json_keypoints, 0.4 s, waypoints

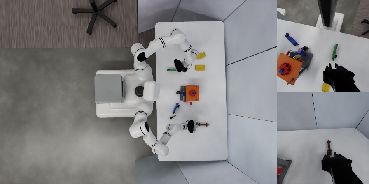R 457 -272 42, 71 -3 -71, -4 -100 0, 24. L 343 192 96, -4 -14 -99, -30 94 -13, 16. Camera -17 -50 2007, 0 3 -100, 100 -2 0
{"right": {"points": [372.3, -268.5, 126.8, 457.8, -250.2, 41.8, 456.2, -293.9, 42.0]}, "left": {"points": [348.1, 208.9, 215.0, 337.6, 208.7, 94.1, 348.6, 174.4, 98.6]}}

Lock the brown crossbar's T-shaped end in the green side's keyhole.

{"right": {"points": [371.3, -268.5, 122.5, 456.9, -250.3, 37.5, 455.4, -293.3, 37.8]}, "left": {"points": [356.3, 194.4, 196.5, 340.1, 212.1, 77.6, 340.9, 176.0, 77.6]}}
